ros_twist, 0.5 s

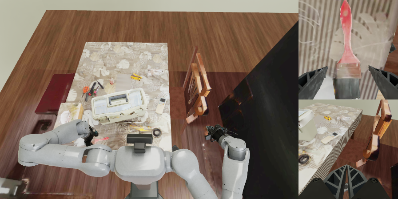R 247 -403 249, 75 29 -60, 37 -93 1, 0. L 221 382 19, 1 -5 -100, -99 -17 -1, 77. Camera -165 -40 1253, 52 0 -86, 1 -100 0

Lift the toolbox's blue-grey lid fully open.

right_twist: {linear: {x: 0.000, y: 0.000, z: 0.000}, angular: {x: 0.00, y: 0.00, z: 0.00}}
right_gripper: {position: 0.000}
left_twist: {linear: {x: 0.014, y: -0.012, z: 0.216}, angular: {x: -0.03, y: 0.00, z: 0.03}}
left_gripper: {position: 0.078}
